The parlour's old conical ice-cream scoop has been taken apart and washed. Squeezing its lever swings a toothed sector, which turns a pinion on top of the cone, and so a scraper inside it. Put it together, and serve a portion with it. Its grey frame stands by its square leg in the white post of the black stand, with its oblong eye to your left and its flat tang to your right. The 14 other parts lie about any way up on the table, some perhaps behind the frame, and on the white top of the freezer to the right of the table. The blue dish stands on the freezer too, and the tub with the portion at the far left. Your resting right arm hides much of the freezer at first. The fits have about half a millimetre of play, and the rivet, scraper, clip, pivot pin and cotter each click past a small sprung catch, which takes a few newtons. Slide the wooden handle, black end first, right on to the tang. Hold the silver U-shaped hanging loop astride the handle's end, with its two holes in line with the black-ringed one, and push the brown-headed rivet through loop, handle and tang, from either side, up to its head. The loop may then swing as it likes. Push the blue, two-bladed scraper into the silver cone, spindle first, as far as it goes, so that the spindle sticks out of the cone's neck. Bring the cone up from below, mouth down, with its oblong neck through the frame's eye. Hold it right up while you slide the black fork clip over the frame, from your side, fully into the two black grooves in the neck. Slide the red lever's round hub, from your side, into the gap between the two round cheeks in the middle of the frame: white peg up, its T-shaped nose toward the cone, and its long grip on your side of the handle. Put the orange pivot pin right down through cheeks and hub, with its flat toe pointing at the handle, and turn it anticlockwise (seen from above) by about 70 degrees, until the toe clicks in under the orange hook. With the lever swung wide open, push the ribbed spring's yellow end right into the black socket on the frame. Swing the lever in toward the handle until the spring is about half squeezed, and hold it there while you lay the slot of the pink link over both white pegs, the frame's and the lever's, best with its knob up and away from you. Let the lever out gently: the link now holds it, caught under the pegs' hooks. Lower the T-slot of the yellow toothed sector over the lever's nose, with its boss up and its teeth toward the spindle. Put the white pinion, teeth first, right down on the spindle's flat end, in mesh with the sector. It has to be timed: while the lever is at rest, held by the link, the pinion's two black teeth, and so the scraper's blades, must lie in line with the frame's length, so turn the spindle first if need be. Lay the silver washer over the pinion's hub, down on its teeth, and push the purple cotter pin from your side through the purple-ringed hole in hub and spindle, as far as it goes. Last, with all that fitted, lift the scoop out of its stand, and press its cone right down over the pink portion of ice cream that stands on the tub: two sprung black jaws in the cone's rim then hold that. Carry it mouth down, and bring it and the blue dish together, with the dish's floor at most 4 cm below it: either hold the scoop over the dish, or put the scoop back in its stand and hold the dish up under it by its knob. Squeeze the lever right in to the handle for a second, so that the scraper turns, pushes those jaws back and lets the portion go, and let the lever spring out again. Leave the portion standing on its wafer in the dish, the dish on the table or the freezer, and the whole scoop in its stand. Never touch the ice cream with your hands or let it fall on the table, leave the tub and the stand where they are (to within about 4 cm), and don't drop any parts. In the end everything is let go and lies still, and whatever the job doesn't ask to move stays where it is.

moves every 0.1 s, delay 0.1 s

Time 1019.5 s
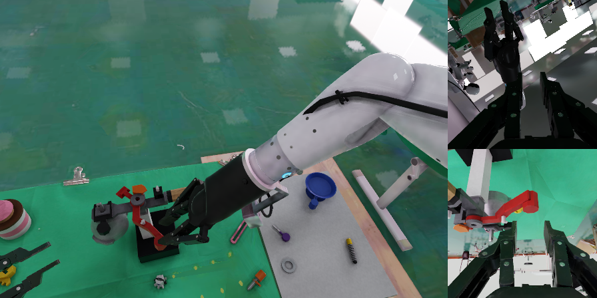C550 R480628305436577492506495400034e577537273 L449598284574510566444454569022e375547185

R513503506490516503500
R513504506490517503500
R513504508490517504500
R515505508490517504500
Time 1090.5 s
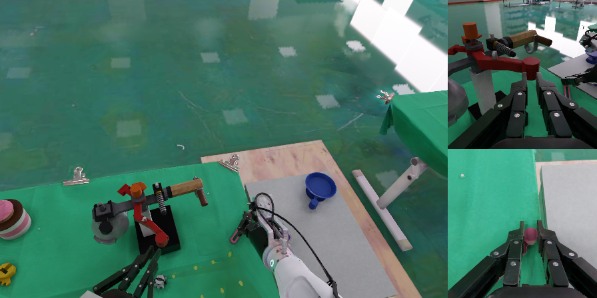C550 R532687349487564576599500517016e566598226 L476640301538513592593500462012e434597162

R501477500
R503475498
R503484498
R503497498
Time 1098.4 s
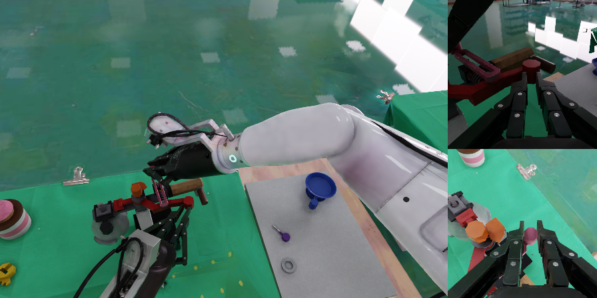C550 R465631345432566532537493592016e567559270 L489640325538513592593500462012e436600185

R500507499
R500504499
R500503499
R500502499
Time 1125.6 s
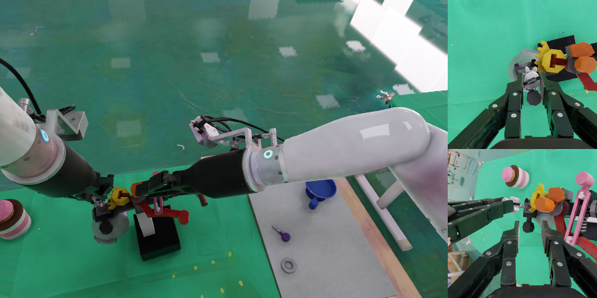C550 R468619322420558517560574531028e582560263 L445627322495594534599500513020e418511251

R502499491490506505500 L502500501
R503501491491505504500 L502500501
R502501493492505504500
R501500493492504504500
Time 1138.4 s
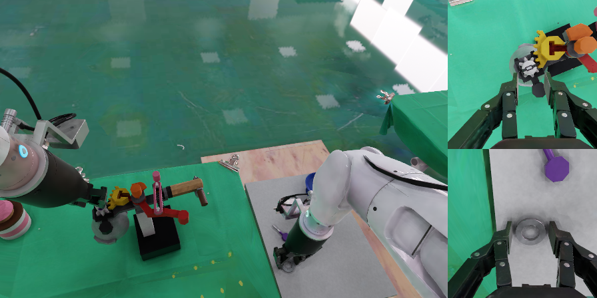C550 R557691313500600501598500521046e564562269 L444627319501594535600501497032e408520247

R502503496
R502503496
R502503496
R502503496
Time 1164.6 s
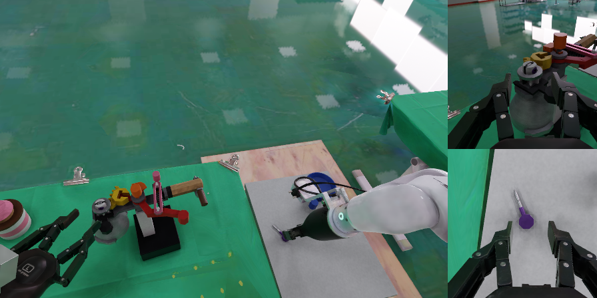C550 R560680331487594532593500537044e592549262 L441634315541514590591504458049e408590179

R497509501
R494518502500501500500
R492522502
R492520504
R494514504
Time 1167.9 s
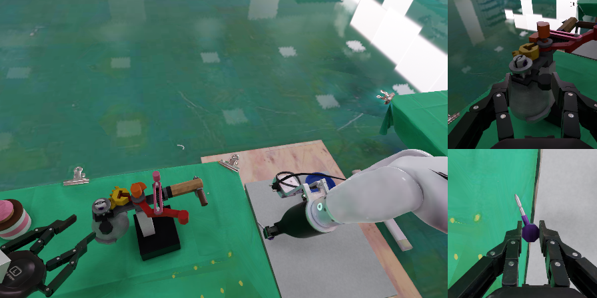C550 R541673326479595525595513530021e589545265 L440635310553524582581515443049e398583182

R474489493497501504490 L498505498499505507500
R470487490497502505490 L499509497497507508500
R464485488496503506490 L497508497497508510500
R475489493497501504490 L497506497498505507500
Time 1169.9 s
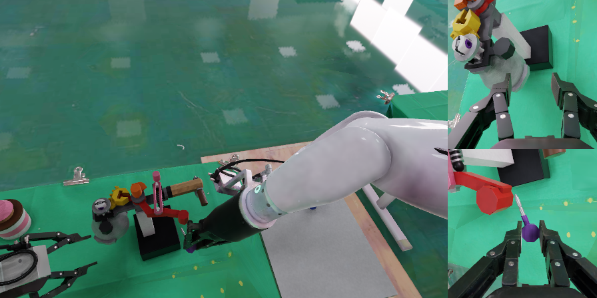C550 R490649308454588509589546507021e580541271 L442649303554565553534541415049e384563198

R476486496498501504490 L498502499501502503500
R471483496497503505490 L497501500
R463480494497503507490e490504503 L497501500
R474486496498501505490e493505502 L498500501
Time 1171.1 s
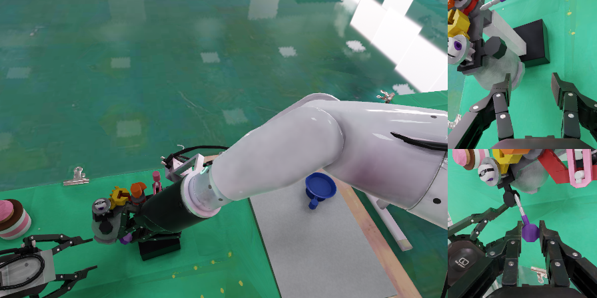C550 R459635306439579507578561491021e568542275 L442650302553567552529543415049e383561200

R480497498498502503490
R487498498 Le497494502
R492500501 Le497493503
R494502504
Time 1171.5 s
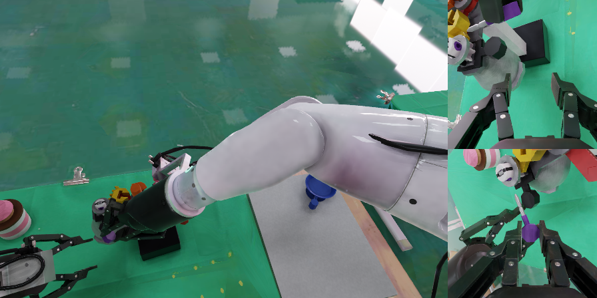C550 R453633306436577507576564488021e565543276 L442650302553567552529543415049e382560200

R493500504
R492499503
R492500503499500501490
R492500503
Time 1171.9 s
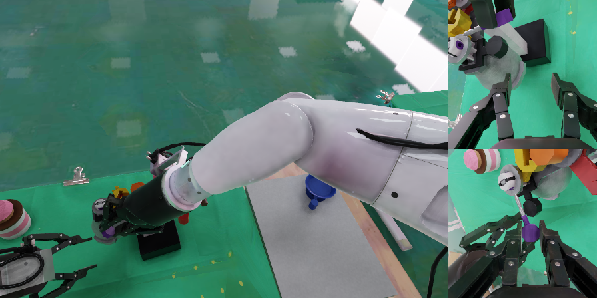C550 R451634309437577507576564488021e562544276 L442650303553567552529543415049e382559200

R493500502
R495499500
R496499498
R498500497
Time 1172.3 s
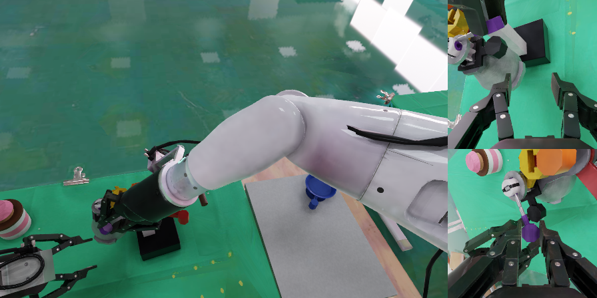C550 R450634310436577507576564487021e560544276 L442650303553567552529543415049e382559200

R498500498
R498500498
R498499499
R498499499
hold
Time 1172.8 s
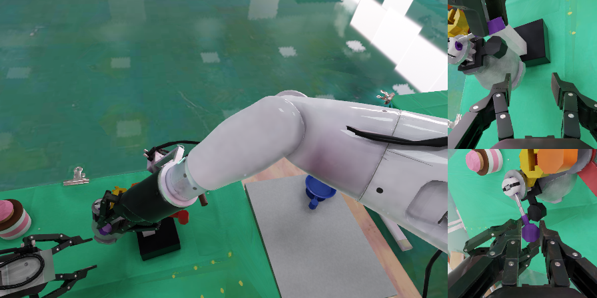C550 R450634310436577507576564487021e559544276 L442650303553567552529543415049e382559200

hold
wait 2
R499502497500501500490
R498504495500503499490
R499506495500503498490
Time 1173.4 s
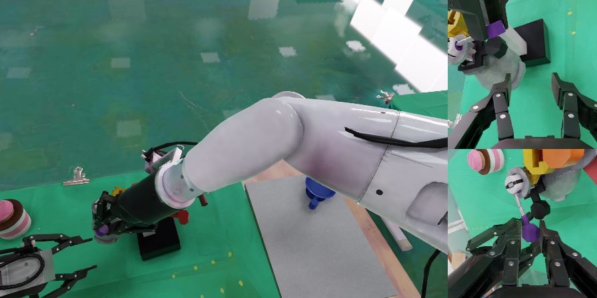C550 R448634308436577507575564486021e559544276 L442650303553567552529543415049e382559200

R501503500
R501500502
hold
hold
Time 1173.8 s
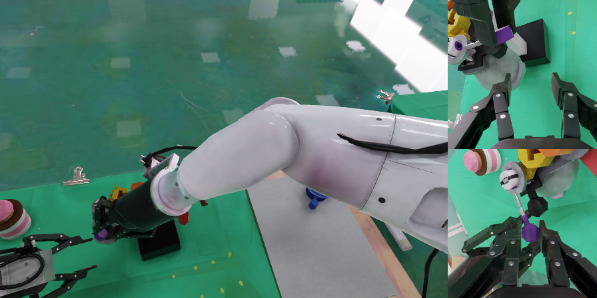C550 R448635308437577508576563484021e559544276 L442650303553567552529543415049e382559200

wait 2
R501500503502501500490
R501499505504501501490
R502499504503500500490
R501500503
hold
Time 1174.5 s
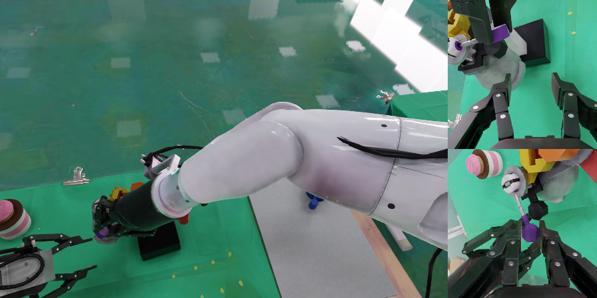C550 R449635309437577511576564486021e561544276 L442650303553567552529543415049e382559200

hold
R499499498
hold
hold
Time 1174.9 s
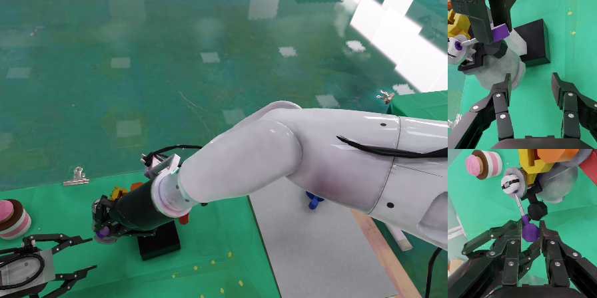C550 R448635309437577511576564486021e560543276 L442650303553567552529543415049e382559200

hold
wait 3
R500500502501500501507
R500500504501501502500
R500501505
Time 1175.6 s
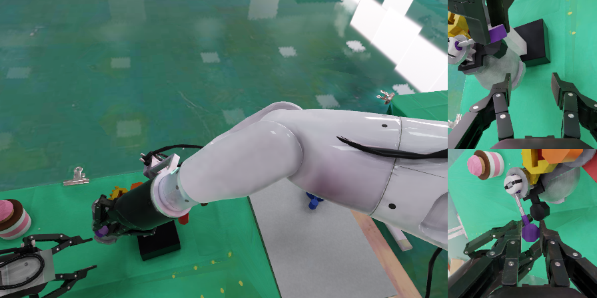C550 R448635309437577512575564487021e561543276 L442650303553567552529543415049e382559200

R499501505
R497499505
R497500503
R497500503
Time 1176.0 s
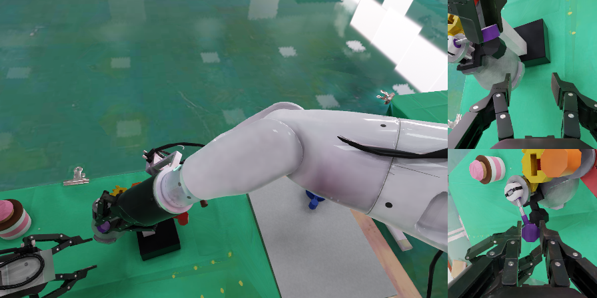C550 R448635312436576513575565486022e561544276 L442650303553567552529543415049e382559200

R497500504
R498500502
hold
hold
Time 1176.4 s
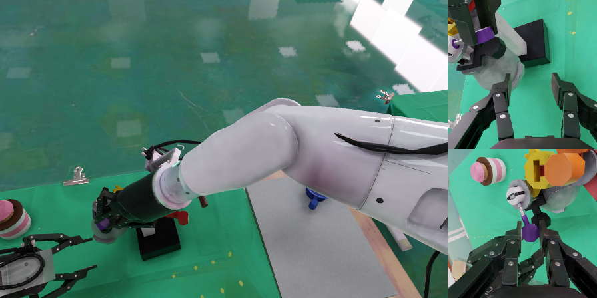C550 R448635313436576512575565486022e559544276 L442650303553567552529543415049e382559200

hold
R498501501499499500500
R498500503499498501500
R497500505
R497500506
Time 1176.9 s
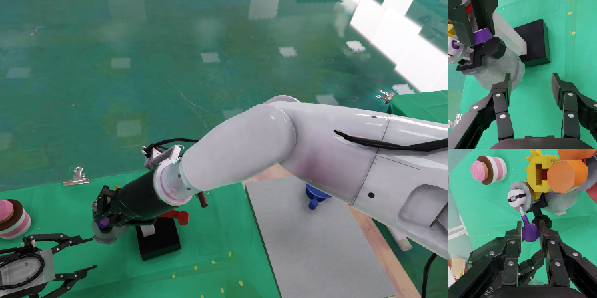C550 R447635314436576511575565487022e558545276 L442650303553567552529543415049e382559200

R497500506
R497500508
R498500507
R499500504
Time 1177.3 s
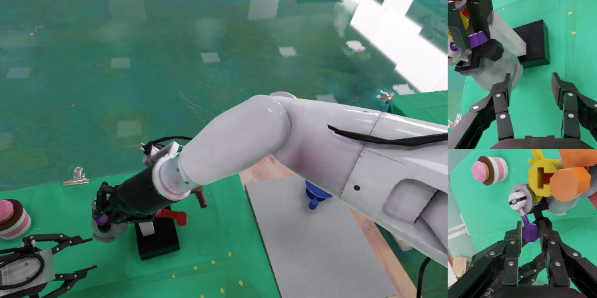C550 R446635316435576510574565487022e556546276 L442650303553567552529543415049e382559200

R500499503
R500499504
R500500503
R500500503
R500500503
R500499503
R500500503
R500500503
R500500503
R501500502
R501499502
R501499502
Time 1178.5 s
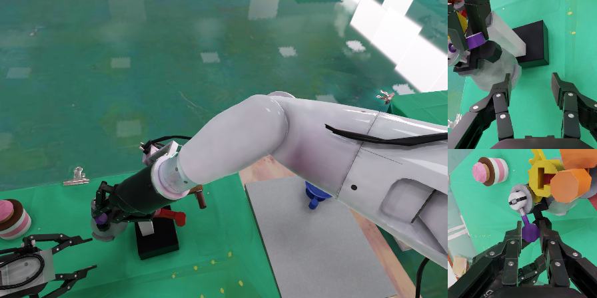C550 R446635316435576510574565487022e555546276 L442650303553567552529543415049e382559200

R501500502
R501500502
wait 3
R500499501498503500500
R499498501497505499500
R498499503499503499500
R498500503
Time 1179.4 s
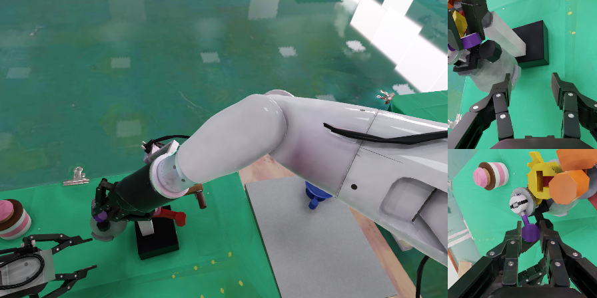C550 R446635317436576511574565482022e555545276 L442650303553567552529543415049e382559200

R498500503
R498500503
R499500502
hold
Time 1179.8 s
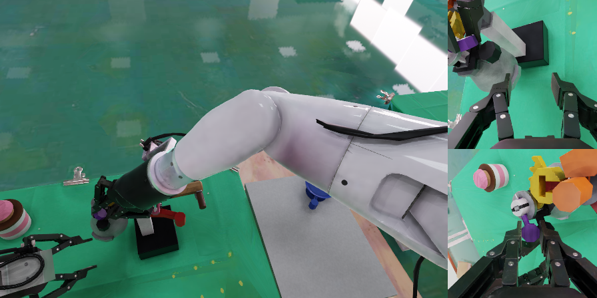C550 R445635318436576511574565482022e553545277 L442650303553567552529543415049e382559200

hold
hold
R500500500500500500514 L500500501498494496500
R500500500500500500513 L499500503496488491500
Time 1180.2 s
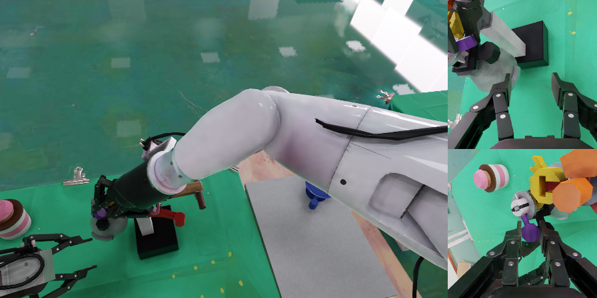C550 R445635318436576511574565482022e553545277 L442650303553567552529543415049e382559200

R509488497499500500510 L499501502496486489540
R519477494 L499500504496485489540
R516481498 L499500502498491494536
R521488504503501499500 L499499503499493495517
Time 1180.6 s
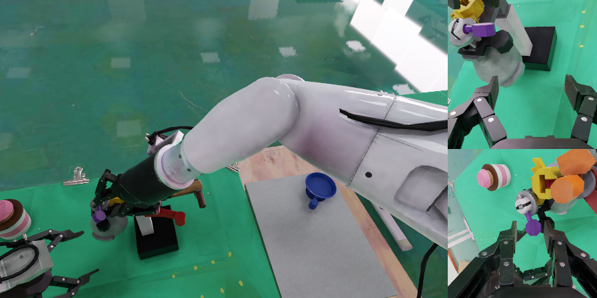C550 R449629318436576512574565481034e558542277 L441650304551563559552532421084e382561196

R527489506504501499500 L499499504498491493506e497495499
R534487513505502499500 L499500504497490493500e497494500
R533492518505503499500 L497500507497490493500
R532496521506503499500 L496498511498490493500
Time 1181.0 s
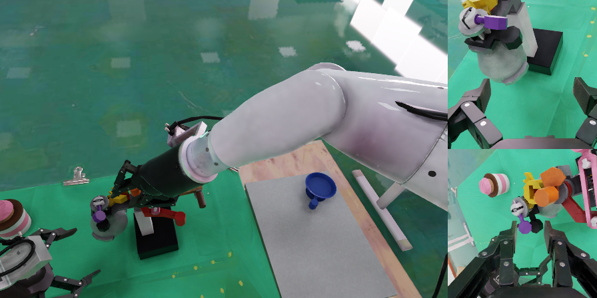C550 R458624322437575517574566483034e568538276 L440650305549560563564524427096e381560195

R532498522506504499500 L497499511497490492500
R520499513504502499500 L498499507499494496500e499496505
R519502514504502499500 L498500509499494496500e499495508
R522503518505503499500 L495500514497491493500
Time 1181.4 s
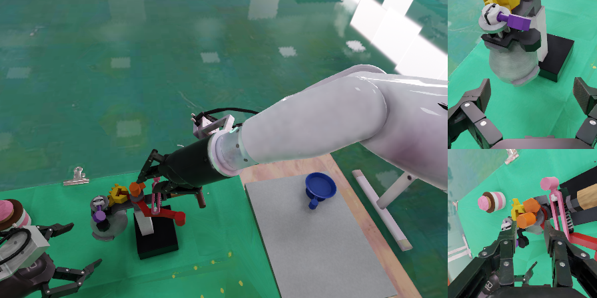C550 R468623330438574526574566485034e576538274 L439650309546558567573517434096e381560196

R530506523505504498500 L492498519497490493500
R519505512503502499500 L497499511498494496500
R518506513503502499500e508509495 L500500506499494496500
R521509517504503498500 L501501504498492494500
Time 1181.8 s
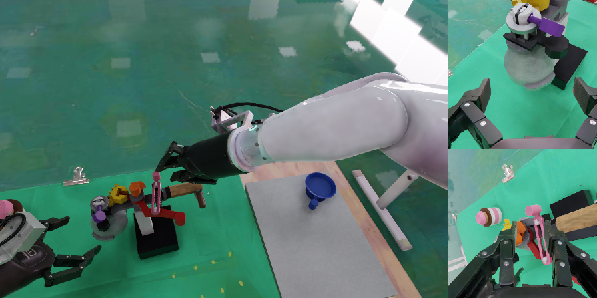C550 R477623338440573533574566487034e580538272 L436649314543557570581509443096e382560198

R528511523504504498500 L502501505497491492500e500500502
R517507513502502499500 L501500504498494495500e499497504
R516510512502503499500 L505503505498497497500
R518514515503502499500 L507506509
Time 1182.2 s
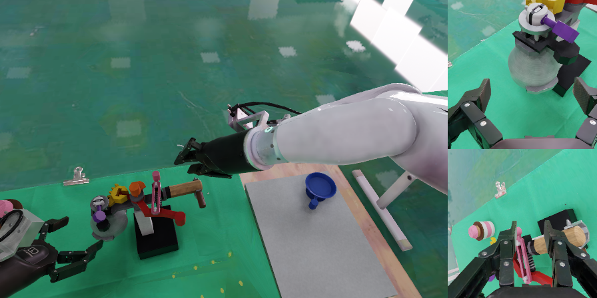C550 R485626346443572540575565488034e583541270 L436650316540556572587502451096e382560199

R526520519504503498500 L508508512500499499500
R516513510501503499500 L506505507
R513515508502502499500 L504501502
R517522511503502498500
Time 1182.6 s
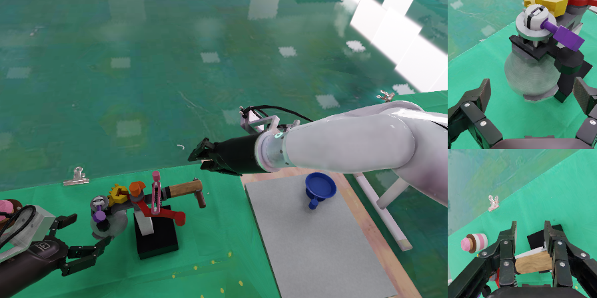C550 R492631352446571545575565488034e584544268 L439652319540556572587501451096e384562202

R522528511502503498500
R514519506
R510515503501502499500
R508513505
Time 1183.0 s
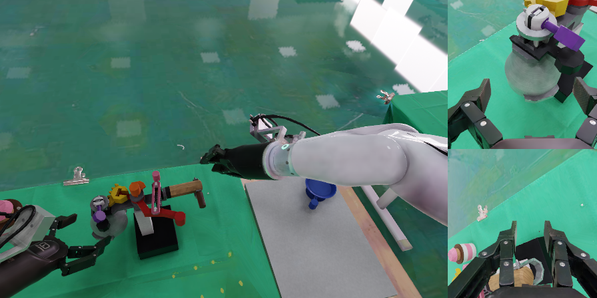C550 R500639357449570550576564488034e585549267 L439652319540556573587501452096e384563202

R509516502501501499500
R506513502500502500500
R503510501
R503510500500500499500
